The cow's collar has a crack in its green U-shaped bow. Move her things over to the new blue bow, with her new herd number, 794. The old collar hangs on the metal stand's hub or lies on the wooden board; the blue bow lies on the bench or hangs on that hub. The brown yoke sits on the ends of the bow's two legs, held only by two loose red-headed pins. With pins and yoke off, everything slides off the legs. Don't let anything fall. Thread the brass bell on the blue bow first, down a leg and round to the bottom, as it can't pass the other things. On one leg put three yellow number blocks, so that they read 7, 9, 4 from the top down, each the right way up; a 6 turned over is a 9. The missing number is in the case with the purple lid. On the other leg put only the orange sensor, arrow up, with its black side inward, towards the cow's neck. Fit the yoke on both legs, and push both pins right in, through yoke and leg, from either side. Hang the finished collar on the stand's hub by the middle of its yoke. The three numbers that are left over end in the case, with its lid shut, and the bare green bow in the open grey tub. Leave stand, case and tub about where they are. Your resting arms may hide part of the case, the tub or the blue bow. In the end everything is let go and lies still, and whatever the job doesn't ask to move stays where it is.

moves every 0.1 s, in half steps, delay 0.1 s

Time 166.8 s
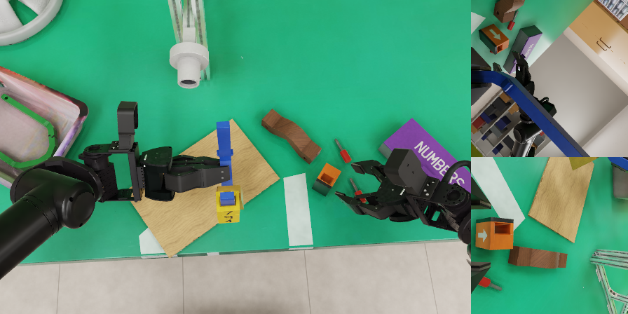C571 R555729317435565540552499585061e627655224 L500706316600500506504430429012e409659249

R500504500
hold
hold
R477520509
R457540518500502502500
R449540517
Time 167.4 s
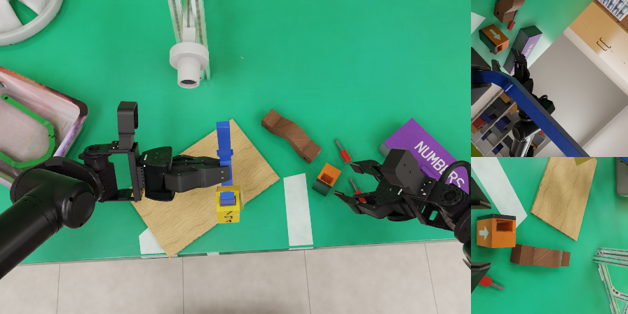C571 R554732319436565541553499585061e626657225 L500706316600500506504430429012e409659249

R463528514
R477518515
R487510509498502500469
R494504504498500500469
R498498502500500500477
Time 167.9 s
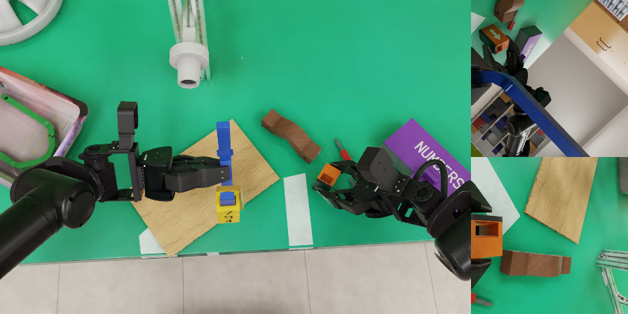C571 R547738321436565540553500585049e620663228 L500706316600500506504430429012e409659249

R498498500502500500487
R498498500500500500487
R500500500500500500487
R498454500
R494410502500498500490
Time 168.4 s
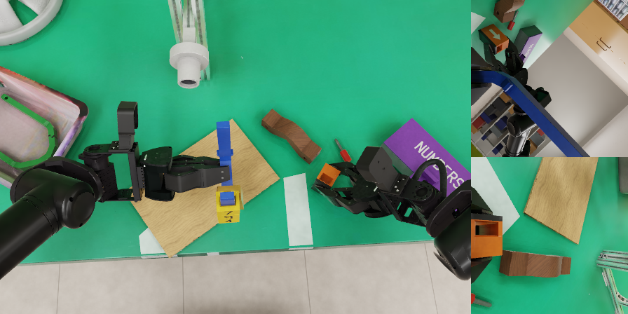C571 R547737321436565540553501585044e620663229 L500706316600500506504430429012e409659249

R483384509504492500490
R473384511504486500490
R464388506502484500490
R463386510504484500490
R461386510504484500490
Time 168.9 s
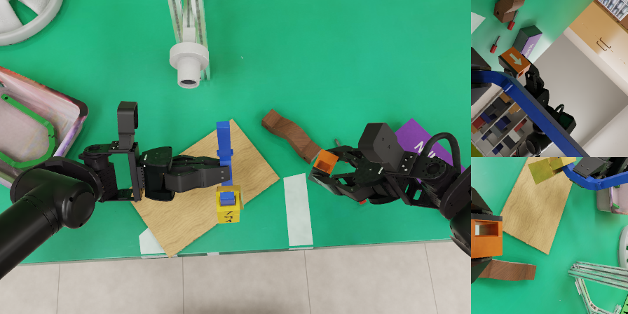C571 R540713320432565533545502589044e624654232 L500706316600500506504430429012e409659249

R461386512504484500490
R457384512504484502490
R457384510504484502490
R457386510504484502490
R455384509504484502490e471482550
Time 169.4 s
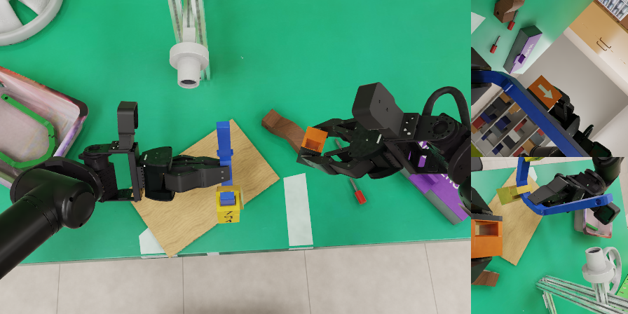C571 R531687321428565523532502595044e621648241 L500706316600500506504430429012e409659249

R452386507504482500490e465480556
R449386509504482502490
R441392509504478502490
R437400508504476500490
R429430508504474500490
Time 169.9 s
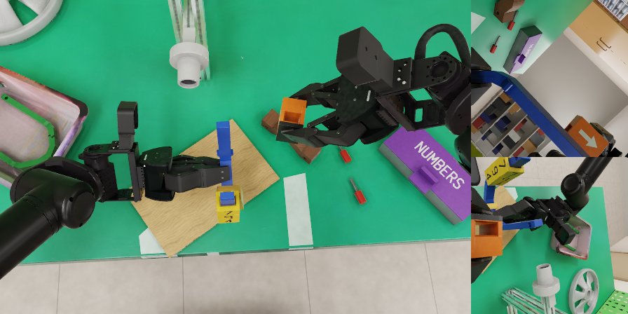C571 R519662322424565510515502599044e613642254 L500706316600500506504430429012e409659249

R429456508502474500490
R440480505500476500490
R448488503502486500490
R458494502502494500490
R464498498
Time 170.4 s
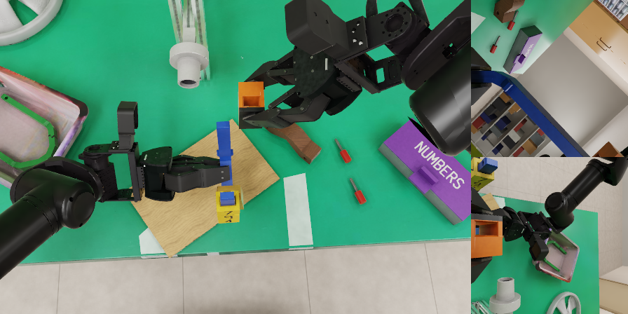C571 R505654323424564497497500600044e602636265 L500706316600500506504430429012e409659249

R472498500500498500490
R476498499
R480498499500498500490
R482500501
R484500501500498500490
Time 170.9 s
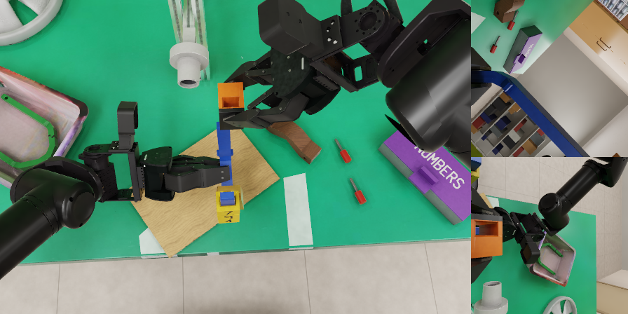C571 R499654322424564496495501600044e597636267 L500706316600500506504430429012e409659249

R484498499
R484498499
R490500501
hold
hold
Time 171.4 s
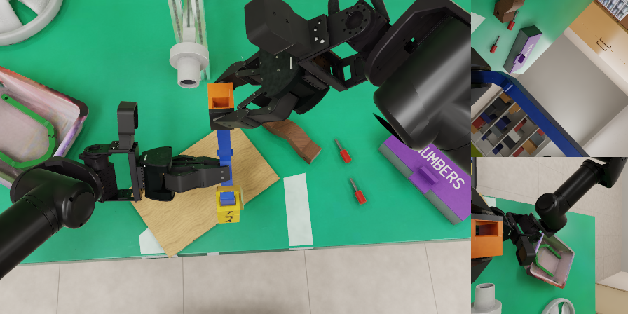C571 R496654322424564495494501600044e595636268 L500706316600500506504430429012e409659249

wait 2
R498508500502496498490
R498516500502494498490
R500518498
R500516498
R502516498
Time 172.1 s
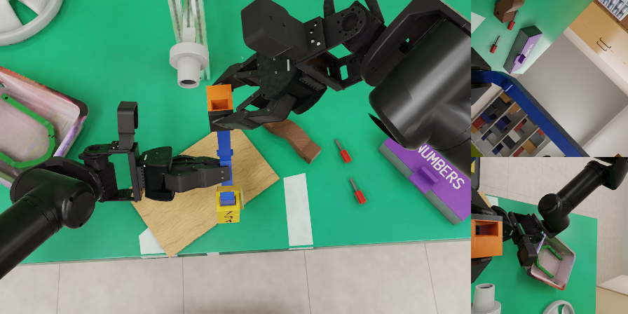C571 R495656322424565494491500600044e595637268 L500706316600500506504430429012e409659249

R502516500
R502516500
R502516500
R504516500
R502518498
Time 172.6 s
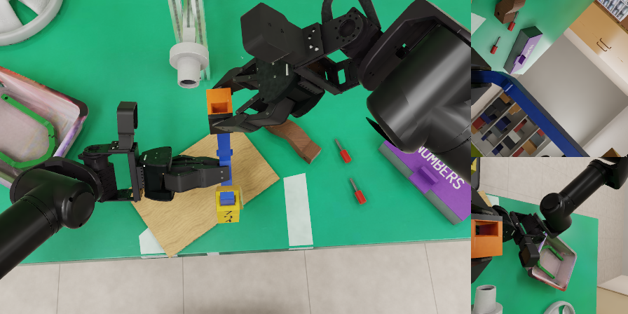C571 R495658322424565494491499600044e595638268 L499707316600500506504430429012e409659249

R502516498
R502510498
hold
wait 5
R500530500
R500560500
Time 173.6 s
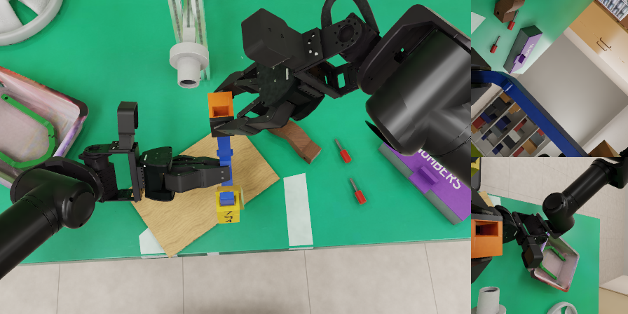C571 R495661322424565494491499600044e595640267 L500706316600500506504430429012e409659249

R502560498
R502560498
R502566500
R502560498
R502560498
